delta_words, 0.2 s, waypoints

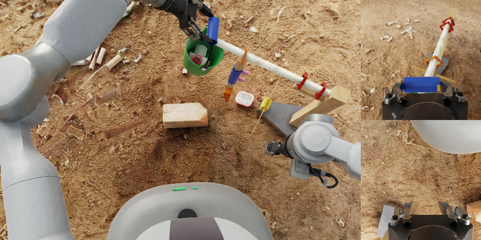R 297 951 147, 1 100 7, -98 0 19, 54. L 89 774 470, 70 71 -6, -9 1 -100, 72. Camera 1255, 0 97 26, 100 0 0

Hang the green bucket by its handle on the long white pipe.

R right 0 open 1 L right 7 down 4 near 5 tipaway 0 close 41
